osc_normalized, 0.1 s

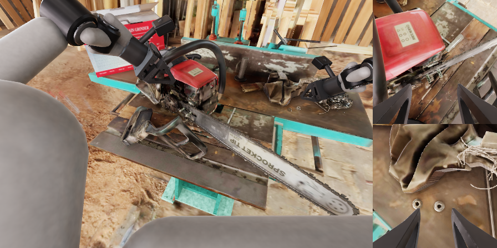R 625 -389 74, 57 20 -79, 32 -95 -1, 36. L 513 112 233, 23 -67 -71, -95 -32 0, 53. Base. Camera 65 59 496, 70 1 -71, 0 -100 -1

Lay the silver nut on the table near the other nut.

[-0.055, -0.022, 0.125, 0.000, 0.000, 0.000, 0.16, 0.000, 0.000, 0.000, 0.000, 0.000, 0.000, -0.20, 0.000, 0.000, 0.000]
